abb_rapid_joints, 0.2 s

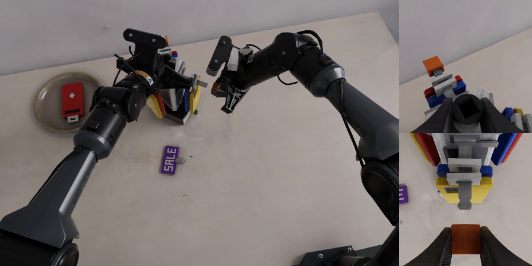R joints 5 116 -96 28 55 -58, 459 -110 170, 28 46 -84, 85 -52 0, 24. L joints -30 122 -99 -13 17 13, 526 0 213, 71 -43 -55, -52 -85 -1, 24. Camera 116 11 764, 37 -8 -92, -21 -98 0
T_ROB_R: MoveAbsJ [5.1,116.1,-96.0,27.9,54.5,-57.7], vmax, fine, tool0;
T_ROB_R: g_MoveTo 23.7;
T_ROB_L: MoveAbsJ [-29.7,122.2,-98.5,-13.1,16.6,12.8], vmax, fine, tool0;
T_ROB_L: g_MoveTo 23.9;

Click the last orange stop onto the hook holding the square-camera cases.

T_ROB_R: MoveAbsJ [5.5,116.4,-96.6,28.1,54.3,-56.9], vmax, fine, tool0;
T_ROB_R: g_MoveTo 0.0;
T_ROB_L: g_MoveTo 0.0;
